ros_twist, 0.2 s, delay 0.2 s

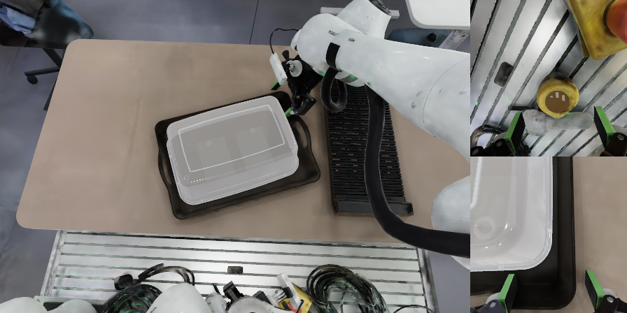R 616 -103 156, -15 46 -88, 93 38 4, 88. L 69 -30 74, 0 -1 -100, -77 -64 0, 88. Camera 153 2 906, 36 2 -93, 5 -100 0

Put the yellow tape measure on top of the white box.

right_twist: {linear: {x: -0.014, y: -0.137, z: 0.215}, angular: {x: 0.00, y: 0.00, z: 0.00}}
right_gripper: {position: 0.087}
left_twist: {linear: {x: -0.004, y: -0.001, z: -0.090}, angular: {x: 0.00, y: 0.00, z: 0.00}}
left_gripper: {position: 0.088}
